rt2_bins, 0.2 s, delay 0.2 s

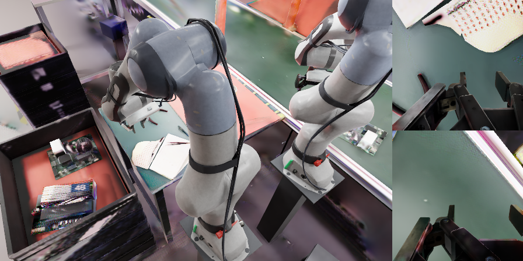R 230 -503 101, 1 1 -100, 69 72 1, 73. L 515 264 71, 2 -4 -100, -7 100 -4, 43. Camera -248 475 940, 53 -37 -76, -56 -83 0

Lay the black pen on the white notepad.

0 110 118 128 128 128 115 43 119 109 127 128 131 129 135
